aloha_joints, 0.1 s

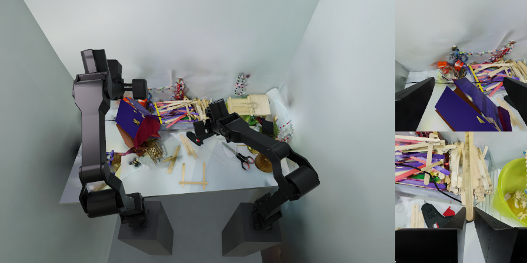R joints 31 88 55 -14 10 10, 369 -46 123, 66 20 -72, 28 -96 0, 7. L joints 11 76 92 -58 9 7, 351 270 339, 75 -2 -66, -1 -100 2, 86. Camera -178 23 863, 56 -1 -83, 1 -100 2
[0.191, 1.325, 1.609, -1.014, 0.166, 0.116, 1.00, 0.538, 1.536, 0.967, -0.251, 0.168, 0.182, 0.08]

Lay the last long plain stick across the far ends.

[0.191, 1.325, 1.609, -1.014, 0.166, 0.116, 1.00, 0.544, 1.520, 0.924, -0.263, 0.106, 0.073, 0.02]
